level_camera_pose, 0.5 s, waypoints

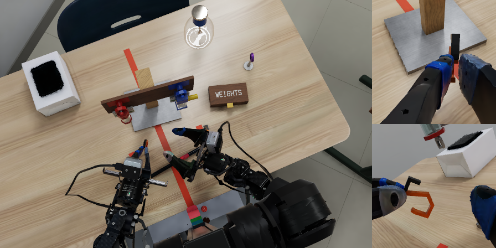R -37 950 181, -90 -17 40, 29 44 85, 70. L -108 967 164, 20 33 92, 98 0 -21, 5. Camera 1105, 0 97 23, 100 0 0
R491738295410483540529544585070 L473742291520533592598500479005

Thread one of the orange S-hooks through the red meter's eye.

R490733300412484544520573565070 L469742294495507600600503505000
